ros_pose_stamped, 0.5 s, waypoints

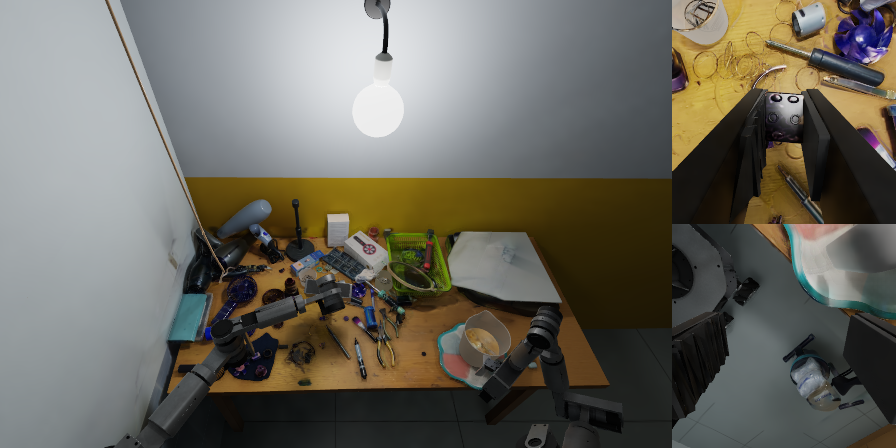R 281 -448 115, 0 1 -100, 66 -75 0, 72. L 575 22 106, 43 -4 -90, -10 -100 0, 18. Camera -89 16 1133, 70 -1 -71, 1 -100 2
right_pose: {position: {x: 0.2808, y: -0.4479, z: 0.1147}, orientation: {x: -0.935, y: -0.354, z: -0.003, w: 0.003}}
right_gripper: {position: 0.0720}
left_pose: {position: {x: 0.5747, y: 0.0219, z: 0.1064}, orientation: {x: 0.975, y: -0.047, z: 0.219, w: 0.009}}
left_gripper: {position: 0.0184}

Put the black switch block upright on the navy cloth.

right_pose: {position: {x: 0.2807, y: -0.4476, z: 0.1146}, orientation: {x: -0.935, y: -0.354, z: -0.004, w: 0.003}}
right_gripper: {position: 0.0719}
left_pose: {position: {x: 0.5362, y: 0.0618, z: 0.0836}, orientation: {x: 0.984, y: 0.034, z: 0.177, w: -0.007}}
left_gripper: {position: 0.0051}
